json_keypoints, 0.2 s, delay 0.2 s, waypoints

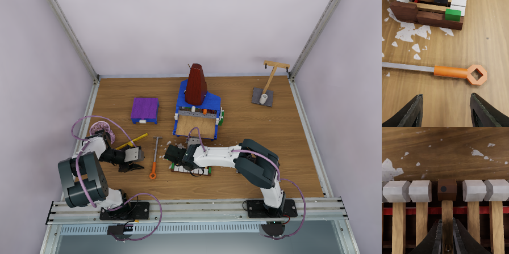R 231 19 28, 49 -7 -87, -14 -99 0, 9. L 193 245 66, 4 -71 -70, -100 -6 0, 44. Camera -146 26 968, 50 0 -87, -1 -100 -1
{"right": {"points": [173.0, 26.9, 132.4, 233.4, 33.3, 27.9, 229.4, 4.5, 27.9]}, "left": {"points": [187.8, 330.4, 149.7, 161.2, 243.1, 65.6, 224.6, 246.8, 65.7]}}

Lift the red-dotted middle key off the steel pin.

{"right": {"points": [175.0, 28.2, 171.5, 234.5, 30.0, 66.8, 231.9, 10.2, 66.9]}, "left": {"points": [187.1, 330.3, 149.8, 161.2, 242.9, 65.6, 224.8, 247.1, 65.7]}}
